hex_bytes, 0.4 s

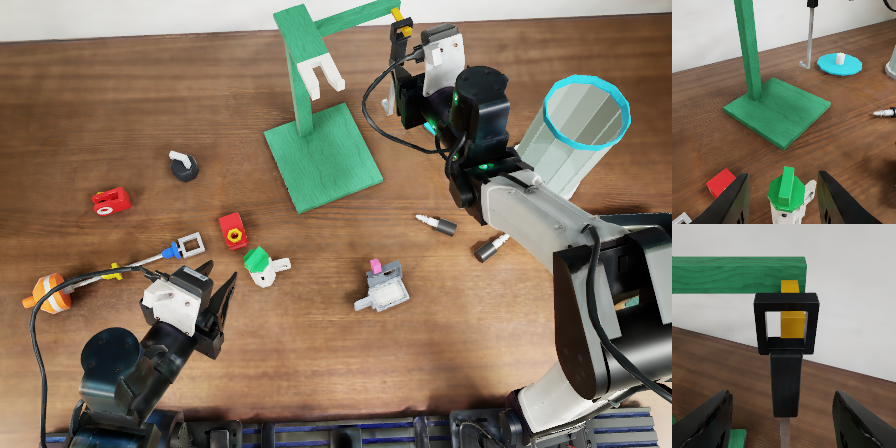R 98 662 508, -37 23 90, 93 -1 38, 50. L -159 692 199, 43 27 86, 89 0 -45, 35. Camera 890, -1 93 36, 100 1 0

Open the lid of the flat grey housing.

8008017FB8008008007766B89758C45DC7378A3A33
